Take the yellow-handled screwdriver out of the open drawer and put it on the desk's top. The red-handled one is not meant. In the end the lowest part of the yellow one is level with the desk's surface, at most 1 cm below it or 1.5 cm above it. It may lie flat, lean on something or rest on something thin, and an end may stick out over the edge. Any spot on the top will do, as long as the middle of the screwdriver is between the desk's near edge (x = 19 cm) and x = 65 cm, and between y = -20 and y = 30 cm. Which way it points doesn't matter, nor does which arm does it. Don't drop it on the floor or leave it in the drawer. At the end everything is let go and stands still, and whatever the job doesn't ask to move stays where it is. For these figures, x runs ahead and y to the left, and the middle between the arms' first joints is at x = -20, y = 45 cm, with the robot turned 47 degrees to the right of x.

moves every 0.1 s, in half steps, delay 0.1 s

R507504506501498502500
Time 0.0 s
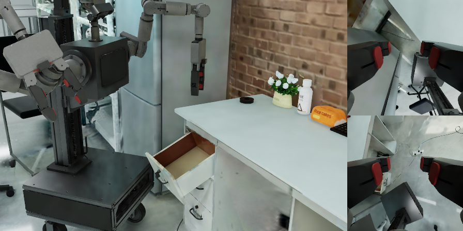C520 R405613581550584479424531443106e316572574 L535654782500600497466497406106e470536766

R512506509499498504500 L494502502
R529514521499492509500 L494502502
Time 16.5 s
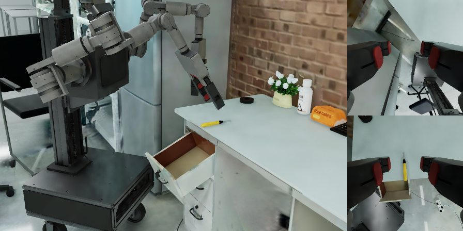C520 R547639687548586519538500407106e441562626 L535654782500600497466497406106e470536766

R500496500
hold
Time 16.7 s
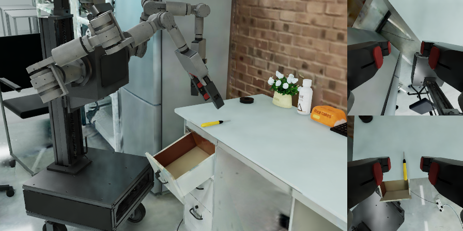C520 R547638687548586519537500407106e441562626 L535654782500600497466497406106e470536766

Re504508492
Re504506492
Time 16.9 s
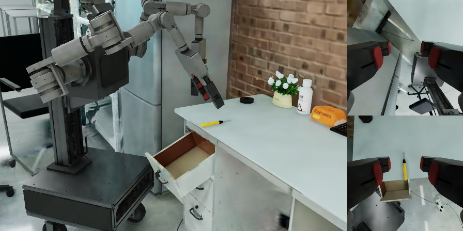C520 R547638687548586519537500407106e441562626 L535654782500600497466497406106e470536766

hold
hold
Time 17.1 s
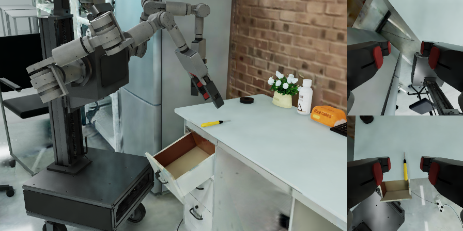C520 R547638687548586520538500407106e442563626 L535654782500600497466497406106e470536766

hold
hold
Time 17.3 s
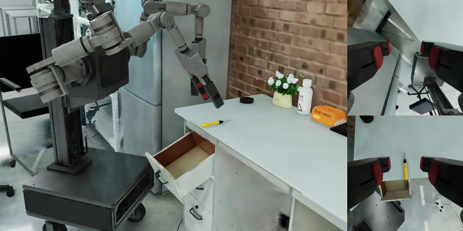C520 R546638687548586520538500407106e442563626 L535654782500600497466497406106e470536766

hold
hold
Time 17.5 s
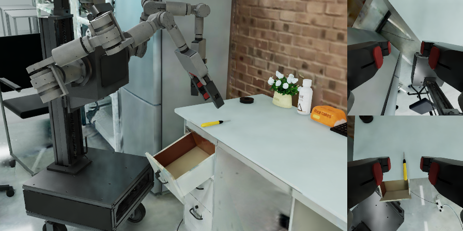C520 R547638687548586519538500407106e442563625 L535654782500600497466497406106e470536766

hold
hold
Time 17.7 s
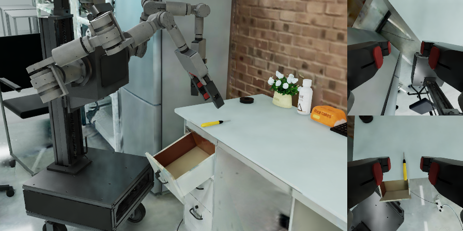C520 R547638687548586519538500407106e442563625 L535654782500600497466497406106e470536766

hold
hold
